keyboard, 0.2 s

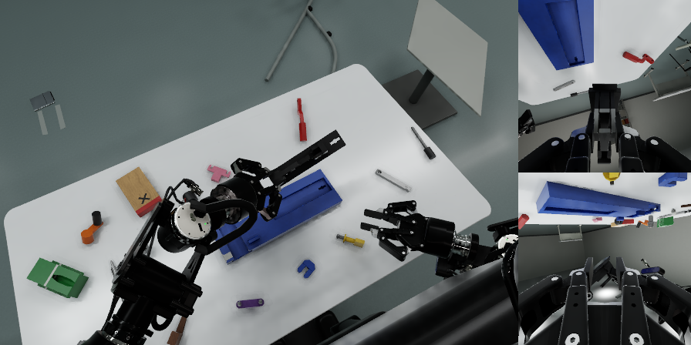R 238 722 244, -90 26 35, -39 -10 -92, 31. L 35 654 314, 59 55 59, -54 -28 80, 23. Camera 847, 0 89 45, 100 0 0

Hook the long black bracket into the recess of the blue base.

R> d14 f21 s10 q1 l4 L> d1 f18 s2 k5 j1 x23
